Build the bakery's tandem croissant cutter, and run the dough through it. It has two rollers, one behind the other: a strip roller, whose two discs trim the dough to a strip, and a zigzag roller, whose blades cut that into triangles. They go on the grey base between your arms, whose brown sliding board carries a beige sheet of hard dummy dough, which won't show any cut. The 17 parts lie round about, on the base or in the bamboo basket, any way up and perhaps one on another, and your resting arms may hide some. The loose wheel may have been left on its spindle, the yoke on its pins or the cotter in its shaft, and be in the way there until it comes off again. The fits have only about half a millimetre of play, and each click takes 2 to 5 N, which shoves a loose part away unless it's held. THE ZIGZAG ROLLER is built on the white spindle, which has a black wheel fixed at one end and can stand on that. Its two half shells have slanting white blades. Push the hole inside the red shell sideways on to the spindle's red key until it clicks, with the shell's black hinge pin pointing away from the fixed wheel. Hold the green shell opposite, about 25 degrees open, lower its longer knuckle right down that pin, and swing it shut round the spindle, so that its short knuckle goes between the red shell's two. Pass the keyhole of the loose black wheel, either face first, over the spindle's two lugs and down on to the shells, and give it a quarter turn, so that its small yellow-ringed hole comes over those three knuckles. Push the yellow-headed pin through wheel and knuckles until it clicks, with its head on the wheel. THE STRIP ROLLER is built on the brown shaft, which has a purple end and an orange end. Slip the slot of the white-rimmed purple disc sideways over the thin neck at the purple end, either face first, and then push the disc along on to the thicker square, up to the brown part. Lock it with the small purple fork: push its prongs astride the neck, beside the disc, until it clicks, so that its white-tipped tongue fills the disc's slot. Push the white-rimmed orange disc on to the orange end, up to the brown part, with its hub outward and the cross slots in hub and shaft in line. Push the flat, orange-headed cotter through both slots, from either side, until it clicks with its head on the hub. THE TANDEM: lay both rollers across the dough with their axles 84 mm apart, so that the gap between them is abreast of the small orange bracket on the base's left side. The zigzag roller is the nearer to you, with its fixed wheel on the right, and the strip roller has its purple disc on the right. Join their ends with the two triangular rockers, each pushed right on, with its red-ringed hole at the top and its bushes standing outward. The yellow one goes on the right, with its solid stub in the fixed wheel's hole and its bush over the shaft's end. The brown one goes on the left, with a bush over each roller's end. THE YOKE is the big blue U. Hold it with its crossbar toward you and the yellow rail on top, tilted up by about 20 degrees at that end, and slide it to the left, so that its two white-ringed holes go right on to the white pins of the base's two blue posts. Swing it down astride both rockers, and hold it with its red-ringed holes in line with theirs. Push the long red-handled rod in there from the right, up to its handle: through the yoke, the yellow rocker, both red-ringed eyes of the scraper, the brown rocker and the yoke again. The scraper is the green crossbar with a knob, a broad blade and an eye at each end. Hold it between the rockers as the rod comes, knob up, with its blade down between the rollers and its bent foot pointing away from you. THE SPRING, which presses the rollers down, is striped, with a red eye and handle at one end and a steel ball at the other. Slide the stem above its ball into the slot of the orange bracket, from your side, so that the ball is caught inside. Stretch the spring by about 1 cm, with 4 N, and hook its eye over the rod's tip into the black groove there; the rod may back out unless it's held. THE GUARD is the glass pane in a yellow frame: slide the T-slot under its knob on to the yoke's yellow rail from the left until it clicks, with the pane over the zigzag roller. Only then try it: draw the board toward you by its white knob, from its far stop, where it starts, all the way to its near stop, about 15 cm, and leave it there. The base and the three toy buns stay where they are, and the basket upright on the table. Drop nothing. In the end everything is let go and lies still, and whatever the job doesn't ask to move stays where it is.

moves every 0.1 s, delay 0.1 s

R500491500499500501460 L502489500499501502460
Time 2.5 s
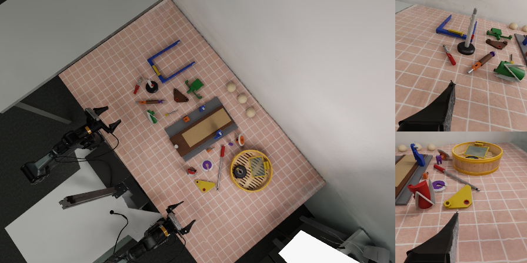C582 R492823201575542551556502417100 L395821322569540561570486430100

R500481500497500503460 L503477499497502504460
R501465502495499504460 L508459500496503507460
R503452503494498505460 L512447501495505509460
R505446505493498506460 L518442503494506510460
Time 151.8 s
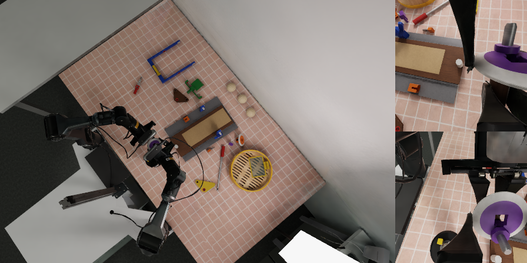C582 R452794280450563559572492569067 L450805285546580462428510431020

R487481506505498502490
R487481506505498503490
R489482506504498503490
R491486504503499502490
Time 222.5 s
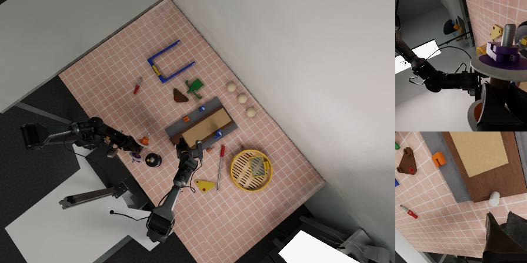C582 R482821280478590537510539409020 L435799273586518452505591542020

R526520498494490489500
R529521496493489488500
R532523496492488487500
R527519496493490489500
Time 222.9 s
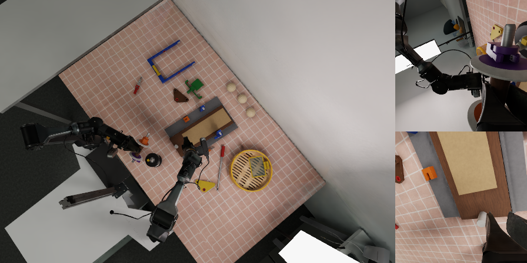C582 R492826279487595529525532408020 L435799273586518452505591542020

R530520495492490488500
R533521495492489488500
R529518495493490489500
R527517494493490491500
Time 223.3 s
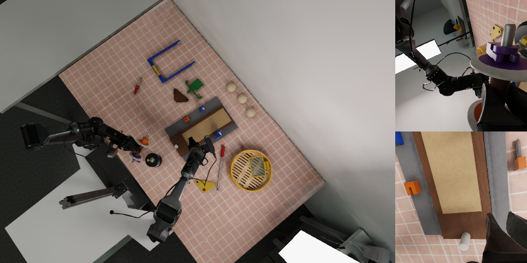C582 R502832278497598521538520410020 L435799273586518452505591542020

R524515495493491492500
R522514496493492492500
R518513496494493493500
R513511496495494495500
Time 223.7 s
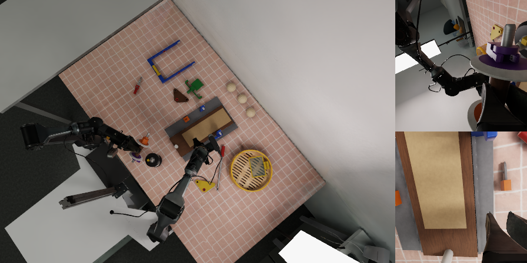C582 R509836277504599515547511412020 L435799273586518452505591542020

R511509497496495496500
R510508497496495497500
R510508497496496497500
R510508497496496497500
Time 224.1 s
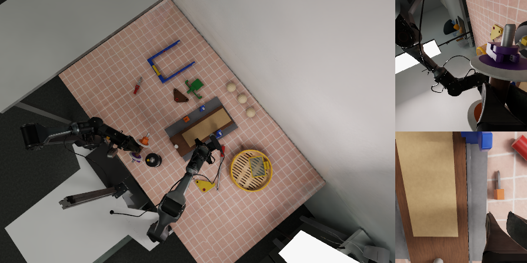C582 R513837276508599512551506414020 L435799273586518452505591542020

R509508497496496497500
R509508497497496497500
R506507497497497498500
R503506498
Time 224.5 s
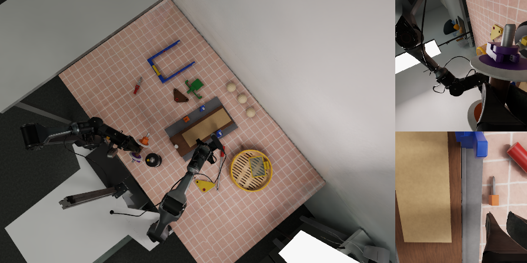C582 R515838276511599509554502416020 L435799273586518452505591542020

R502505499
R501505499
R500505499
R500505499
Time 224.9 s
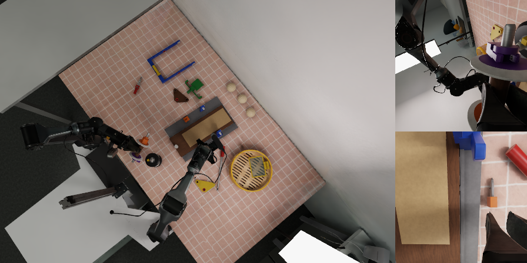C582 R516839276511599509554501416020 L435799273586518452505591542020

R500504499
R500503500
hold
hold
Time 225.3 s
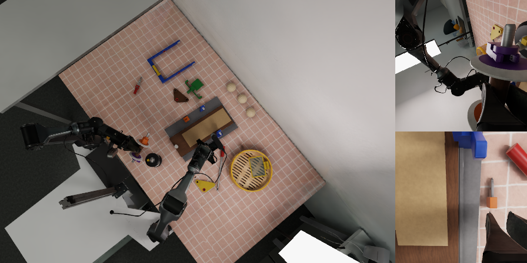C582 R516840275511599508555500417020 L435799273586518452505591542020

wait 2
R501508500501500500500
R502514500
R502517499501501501500
R503517500
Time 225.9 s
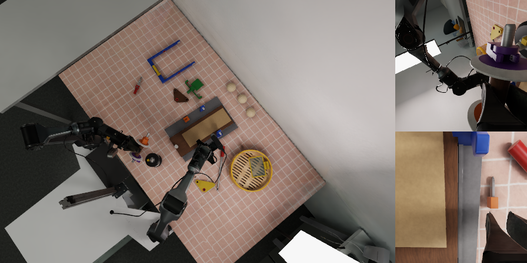C582 R516842275511599507556500417020 L435799273586518452505591542020

R503515501
R502513502
R502512503
R502509502
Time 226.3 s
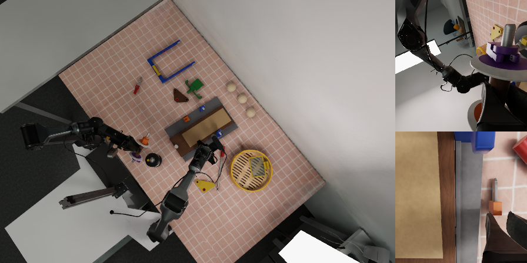C582 R517846275511599507555500417020 L435799273586518452505591542020

R502509502
R501510501
R501509501
R501507501
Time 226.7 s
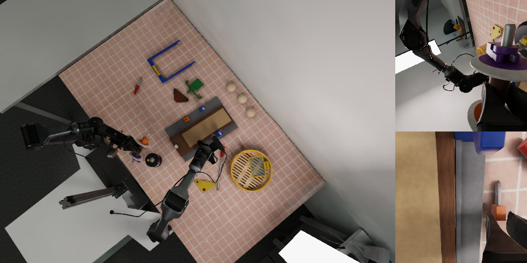C582 R517849275511599507555500417020 L435799273586518452505591542020

R501504501
R501502501
R501502501
R501502501
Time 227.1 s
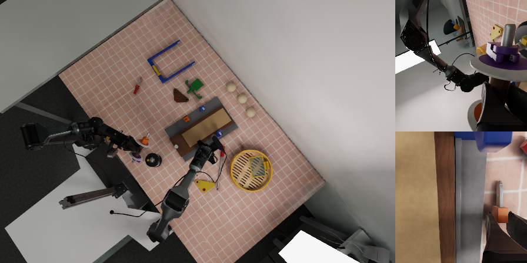C582 R517850275511599507555500417020 L435799273586518452505591542020

hold
hold
hold
hold
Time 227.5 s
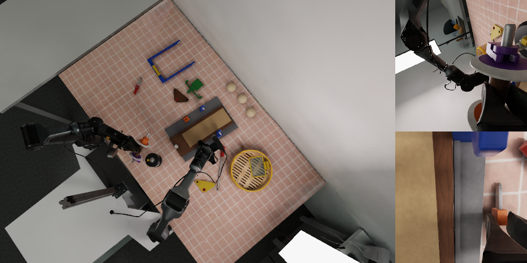C582 R518850275511599508555501416020 L435799273586518452505591542020

R499500500500500500481
R500500500500500500481
R500500500500500500491
R499500500500500500491
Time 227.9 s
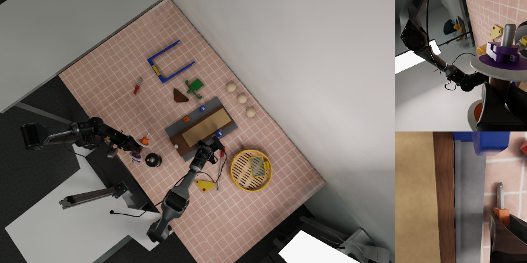C582 R517850275511599508555501416010 L435799273586518452505591542020

R500500500500500500491
R500494500
R500487500
R500478500
R500469500
R500473500
R500482500
R500490500
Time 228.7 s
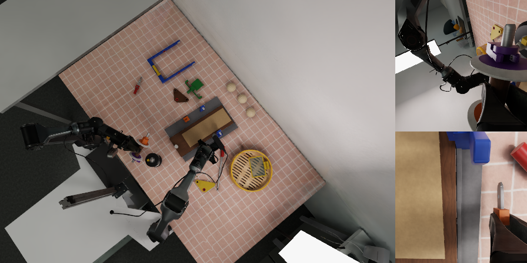C582 R518844276511599508555501416010 L435799273586518452505591542020

R500493499
R500492500
R500493500
R500493500
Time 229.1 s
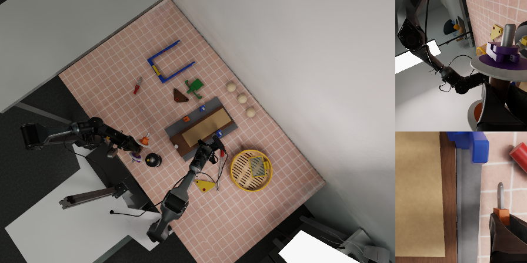C582 R518844276511599508555501416010 L435799273586518452505591542020

R500495500
R500497500
hold
hold
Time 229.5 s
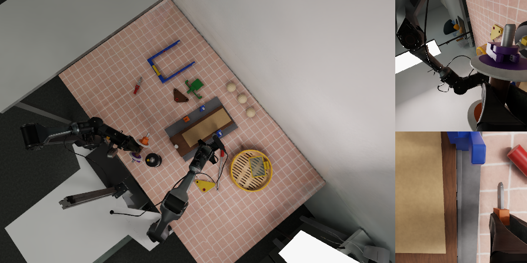C582 R518842276511599509555501416010 L435799273586518452505591542020

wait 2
L505493507501497498490
L510487513501494497490
L516476524500490495490
L520468532499487494490
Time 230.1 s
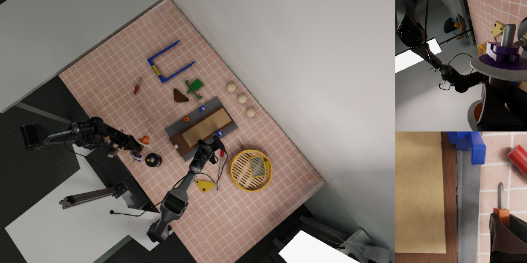C582 R518842276511599509555501416010 L437797275587516454506590543020

L519461538499485493490
L518458539499484492490
L514459537499485492490
L511460535498486492490
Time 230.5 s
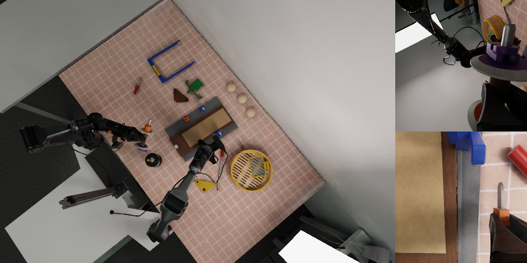C582 R518842276511599509555501416010 L444786287594509468506590543020

L507467528498488493490
L504472523498490495490
L502483514499494497490
L500490507500497498490
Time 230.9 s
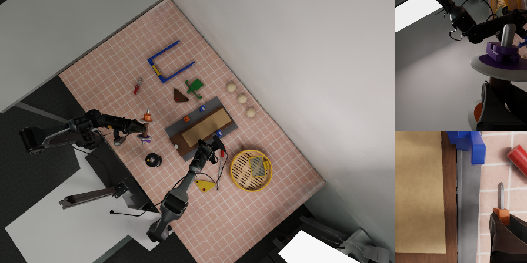C582 R518842276511599509555501416010 L447776295598502479507591542020

L499495504
L499496502
L499496501
L499496501
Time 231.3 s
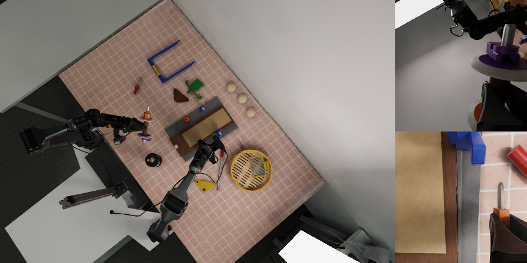C582 R518842276511599509555501416010 L447775296598501481507591542020

L499496501
L499497501
hold
hold
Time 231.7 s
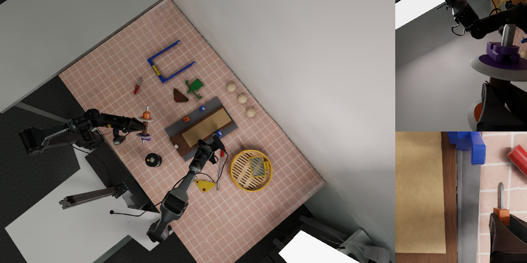C582 R518842276511599509555501416010 L447774296598501481508590542020

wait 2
R492497505504501503491
R483493510508503507491
R473488516512504511491
R468485520515506514491
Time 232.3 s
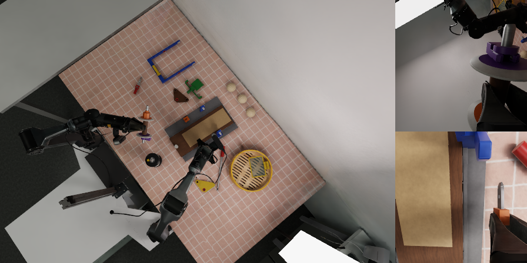C582 R514840277506599513553507415010 L447774296598501481507590542020

R477490516511504509491
R477487517511504510491
R474484518513505511491
R469478521516507514491
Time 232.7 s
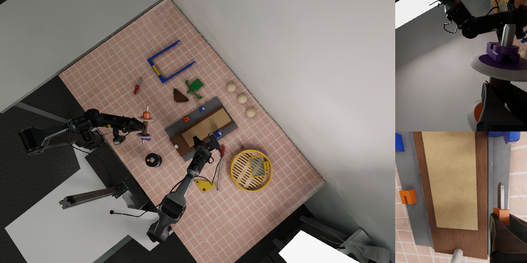C582 R506835282495597526546525415010 L447774296598501481507590542020

R468475523517508515491
R469472523517508515491
R470471523517508515491
R473469521516508515491
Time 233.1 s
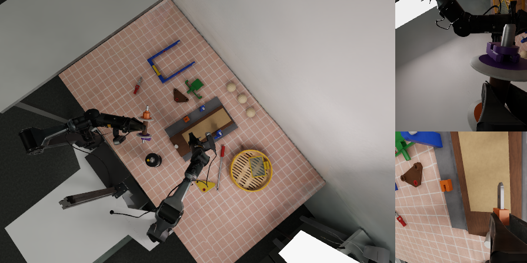C582 R497826289483588544531547418010 L447774296598501481507590542020

R474467520516509515491
R476465519516509515491
R478464518516509515491
R481463516516510515491
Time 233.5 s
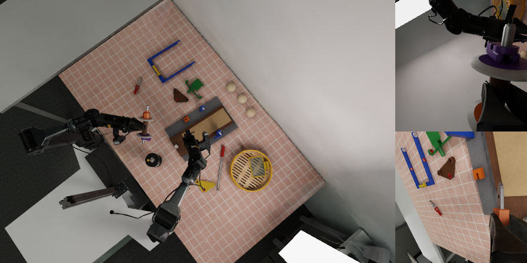C582 R489814295474575561514565426010 L447774296598501481507590542020

R483463514515510515491
R486463513514510515491
R487463511514510515491
R493473510511508512491
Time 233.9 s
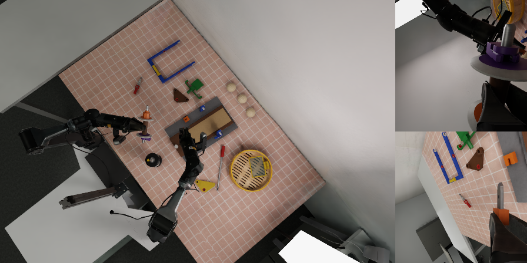C582 R484801299470558575494578437010 L447774296598501481507590542020

R499482509508507509491
R502493506504504505491
R501500503502503502491
R500503502
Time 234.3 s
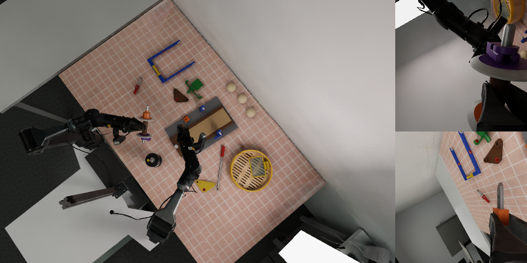C582 R482794301469548582483582445010 L447774296598501481507590542020

R500503501
R500503501
R500503501
R500503501
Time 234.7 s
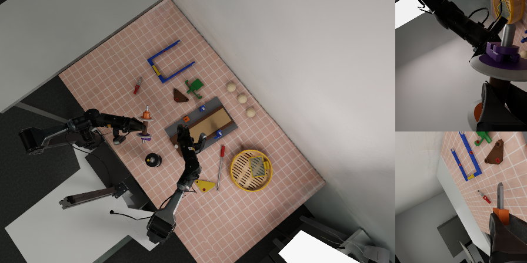C582 R483794301470548583482582446010 L447774296598501481507590542020

hold
hold
hold
hold
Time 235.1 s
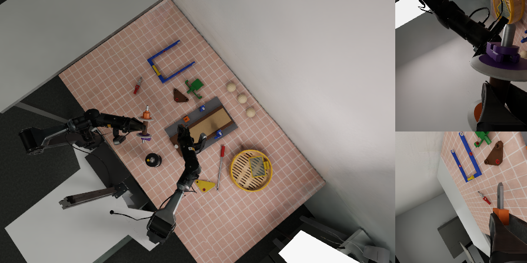C582 R483794302471548583482582446010 L447774296598501481507590542020

R498501500499499500491 L498486499500499495490
R497501500 L496473499500499490490
R495501500498498501491 L493461499500498486490
R494502500498498501491 L491455498500498484490
R494502500498498501491 L489454496500499483490
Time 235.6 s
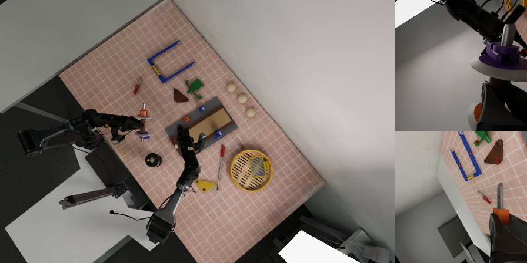C582 R482794302470548583481582446010 L445766297598491485515589542020

R494502500498497500491 L486455497501498483490
R494503500498497500491 L484456498501498483490
R493503500498497500491 L482455497501498483490
R494503500498497500491 L487468496501499488490
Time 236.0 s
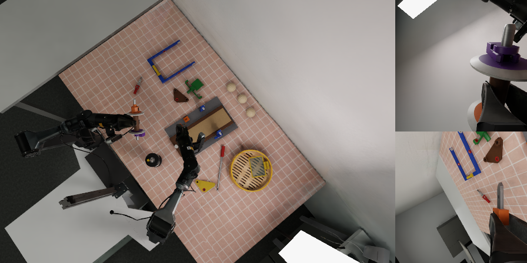C582 R481795302470549582482582445010 L441752298596474489528585544020

R492503499498497501491 L483470498501497488490
R491504499497496501491 L479469501502495488490
R490504499497496501491 L476466504502493487490
R488505499496495501491 L477478511503487493490
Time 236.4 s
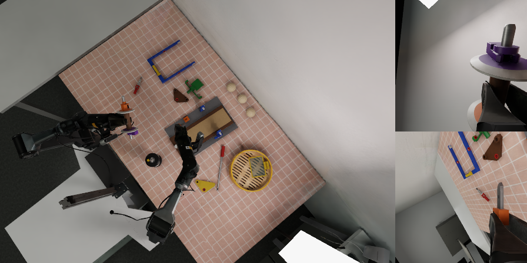C582 R479795302468549581482581444010 L435741298592460492538580546020

R486506499496495501491 L479492518504482500490
R484506499496494501491 L489514521504482509490
R482506499496494500491 L498531522505483516490
R482506499496493500491 L505542520505486519490
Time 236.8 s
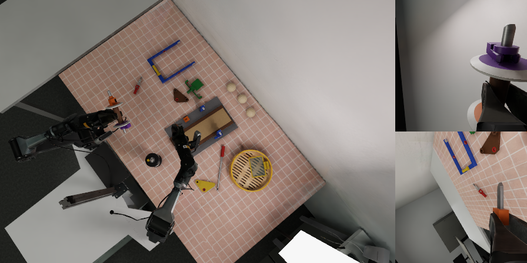C582 R475795302465551579484580441010 L428737303591460507530578555020

R483505499495494500491 L509549520506487521490
R488504499496495501491 L508539514505491517490
R488505498496495501491 L506538513505492517490
R487506498496495501491 L506541512506493518490
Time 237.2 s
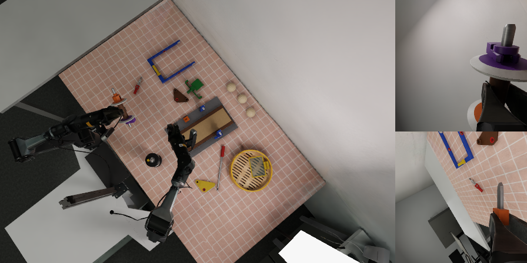C582 R470796302461553575487578439010 L430749310595477519507579561020

R489505498496496500491 L506536509505495515490
R487505498496495500491 L505540510505494517490
R487505498496495500491 L505543512505494519490
R489505498496495500491 L504538510504495516490
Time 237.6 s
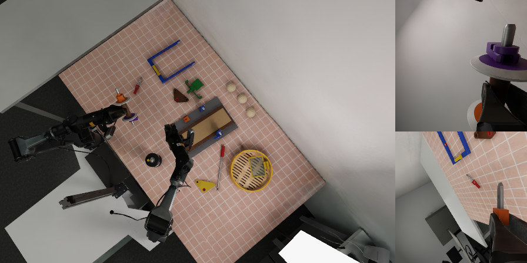C582 R467797302458554573489577437010 L430758313596491526490576565020

R488506497496495500491 L504540511505495517490
R487507497495495500491 L505546512506495520490
R489506497496496500491 L505539510505496517490
R489506497495496500491 L503542512506496519490
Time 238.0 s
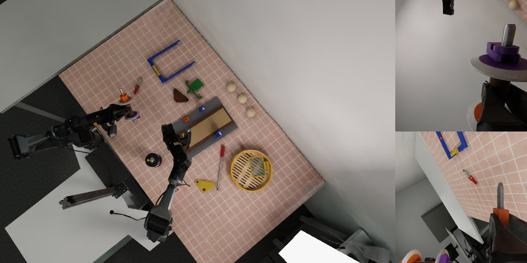C582 R463797301456556570492575434010 L431768317595505532474569567020

R488507496495495500491 L502545512508496521490
R486508496494495500491 L501551513510496525490
R485509495494495500491 L500553514511496527490
R485509495494495500491 L500551512512497527490
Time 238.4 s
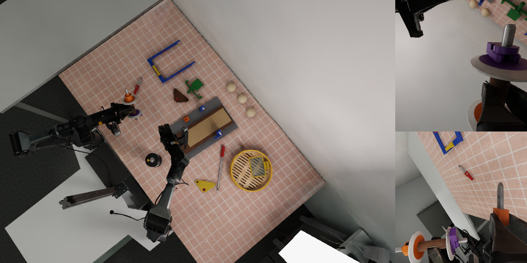C582 R459798301453559566494573431010 L431779321590520539457556570020

R485510495494495500491 L500549511512498526490
R486511494493495500491 L501546509514500526490
R487511494493495500491 L501543507515501526490
R488511493493495500491 L502540505516503525490
